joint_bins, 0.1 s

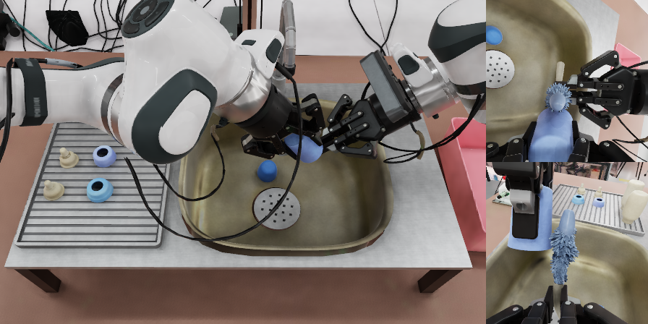R joints 20 3 6 -127 66 123 -125, 444 -130 275, -14 79 -60, 96 26 11, 12. L joints -32 12 -25 -110 -19 153 -53, 399 -89 333, 13 -57 -81, 18 -79 59, 44. Camera -1 7 873, 56 1 -83, 2 -100 0

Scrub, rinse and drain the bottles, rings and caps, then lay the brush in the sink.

129 127 129 129 127 128 131 0 128 128 128 128 128 128 128 11
